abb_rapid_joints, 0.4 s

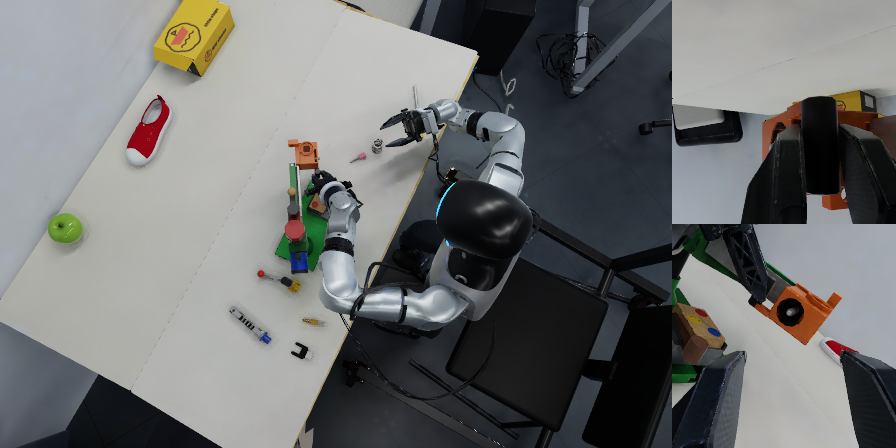R joints -16 -63 34 28 59 -70 49, 267 -198 145, 55 83 13, 66 -52 54, 41. L joints -104 42 -98 -4 64 -9 -30, 370 -36 126, 66 -43 -62, 57 82 3, 15. Camera 156 274 1159, 11 -21 -97, -88 -47 0
T_ROB_R: MoveAbsJ [-15.6,-63.2,33.9,28.1,59.4,-70.3,49.3], vmax, fine, tool0;
T_ROB_R: g_MoveTo 40.5;
T_ROB_L: MoveAbsJ [-104.4,41.9,-98.4,-3.7,64.3,-9.0,-29.9], vmax, fine, tool0;
T_ROB_L: g_MoveTo 14.9;

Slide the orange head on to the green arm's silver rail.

T_ROB_R: g_MoveTo 41.5;
T_ROB_L: MoveAbsJ [-104.5,41.7,-98.0,-3.9,64.4,-8.6,-29.5], vmax, fine, tool0;
T_ROB_L: g_MoveTo 0.0;
